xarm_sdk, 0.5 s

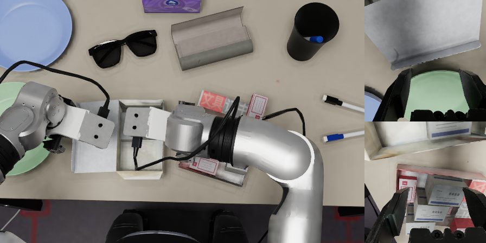R 275 -15 74, 14 -3 -99, 99 -9 14, 67. L 274 205 80, -2 0 -100, -96 28 2, 57. Camera 94 -10 905, 24 1 -97, 3 -100 0
right.set_servo_cartesian([275.4, -15.1, 74.4, 171.7, 0.7, 84.5])
right.set_gripper_position(693)
left.set_servo_cartesian([273.6, 204.8, 79.8, 179.1, -0.2, -106.0])
left.set_gripper_position(597)

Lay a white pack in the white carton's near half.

right.set_servo_cartesian([257.5, -75.8, 75.6, 176.6, 0.2, 79.8])
right.set_gripper_position(699)
left.set_servo_cartesian([274.1, 143.1, 82.9, 180.1, -0.3, -106.6])
left.set_gripper_position(590)
